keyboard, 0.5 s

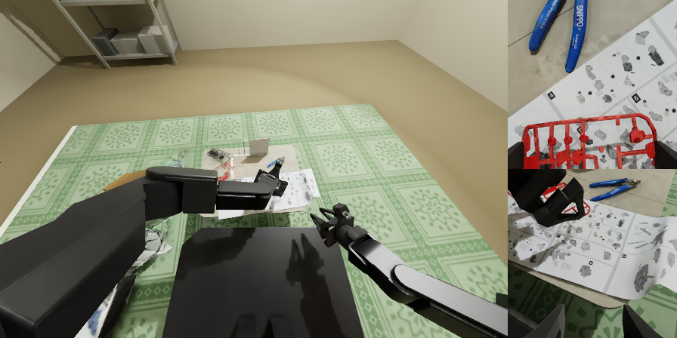R 218 500 112, -38 58 73, 89 0 46, 38. L 80 584 273, 21 85 49, 88 5 -47, 82. Base. Camera 645, 0 86 50, 100 0 0

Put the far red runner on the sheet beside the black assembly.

R> a2 r2 w2 j1 L> d31 f18 s22 k1 l2 x23
